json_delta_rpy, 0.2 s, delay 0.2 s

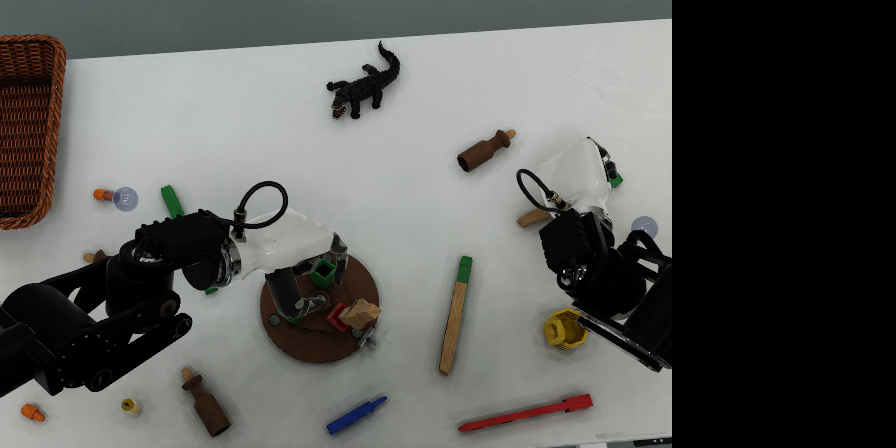R 483 -341 10, 6 -13 -99, 95 31 2, 30, tips -66 117 167, -74 171 184, -68 118 134, -87 121 123, -107 124 112. L 358 -3 86, -47 -49 -73, 75 -66 -5, 27, tips 29 115 189, 31 178 200, 38 127 148, 59 132 142, 80 135 135. Camera 102 10 931, 37 -3 -93, -9 -100 0

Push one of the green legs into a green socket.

{"right": {"position": {"x": 0.8, "y": -0.7, "z": -1.2}, "rotation": {"roll": 0.1, "pitch": 0.3, "yaw": -0.2}, "grip": 0.10, "thumb": {"thumb_x": 0.2, "thumb_y": 1.2, "thumb_z": -0.6}, "index": {"index_x": 0.3, "index_y": -7.1, "index_z": -0.7}}, "left": {"grip": 0.35}}
